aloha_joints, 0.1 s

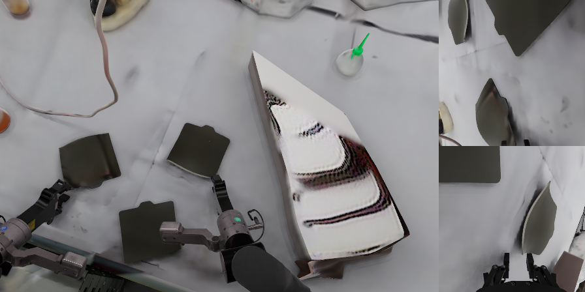R joints -1 26 -49 -112 -76 43 42, 392 -59 28, 75 14 -64, 63 12 77, 25. L joints 32 58 1 -109 44 -8 -17, 380 298 29, 69 -35 -64, -57 28 -77, 25. Camera 152 5 875, 37 -8 -92, -5 -100 7
[0.567, 1.005, 0.023, -1.894, 0.766, -0.144, -0.292, 0.36, -0.014, 0.448, -0.860, -1.960, -1.319, 0.747, 0.731, 0.35]

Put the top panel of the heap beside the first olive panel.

[0.526, 0.995, 0.053, -1.875, 0.772, -0.145, -0.303, 0.36, -0.013, 0.447, -0.861, -1.959, -1.319, 0.746, 0.730, 0.35]
